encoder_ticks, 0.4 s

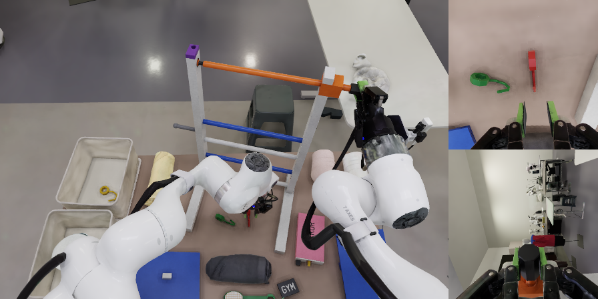R joints -1 -27 14 -127 45 194 54, 586 -352 605, 100 4 -1, -1 1 -100, 27. L joints -35 29 -16 -85 8 113 -50, 471 -104 102, -1 0 -100, -2 -100 0, 32. Camera 3 -10 1233, 55 0 -84, -1 -100 0
2037,1745,2202,605,2555,4250,2657,27,1655,2380,1869,1081,2138,3336,1479,32

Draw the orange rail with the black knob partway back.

2065,1738,2163,596,2546,4247,2648,0,1655,2380,1869,1081,2138,3336,1479,32
